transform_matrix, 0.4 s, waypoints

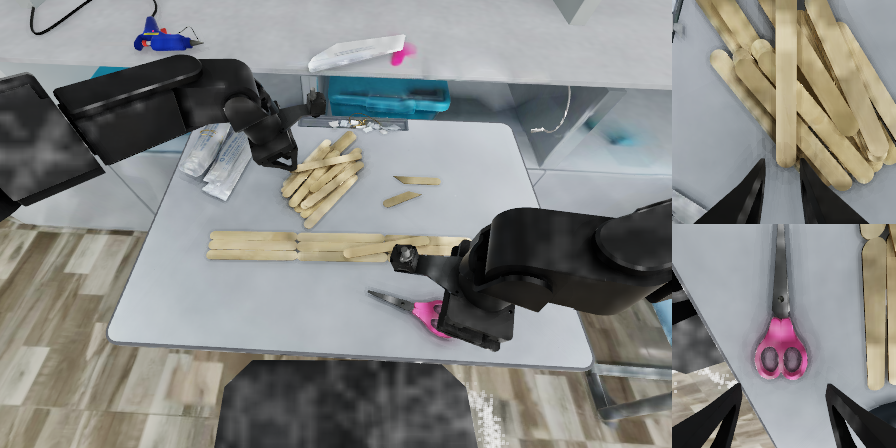R 323 -138 54, -2 1 -100, 94 -35 -2, 66. L 600 112 40, 14 -30 -95, -95 -31 -4, 26. Base. Camera 217 26 461, 50 0 -86, 0 -100 0
right matrix: 0.353 0.936 -0.016 0.323 0.936 -0.353 0.005 -0.138 -0.001 -0.017 -1.000 0.054; gripper: 0.066
left matrix: 0.280 -0.950 0.135 0.600 -0.904 -0.309 -0.297 0.112 0.324 -0.039 -0.945 0.040; gripper: 0.026
base: 0.000 0.000 0.000

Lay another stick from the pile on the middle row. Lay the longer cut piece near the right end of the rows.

right matrix: 0.283 0.959 0.005 0.370 0.953 -0.281 0.110 -0.135 0.107 -0.026 -0.994 0.067; gripper: 0.056
left matrix: 0.280 -0.950 0.136 0.600 -0.903 -0.309 -0.297 0.112 0.324 -0.039 -0.945 0.040; gripper: 0.028
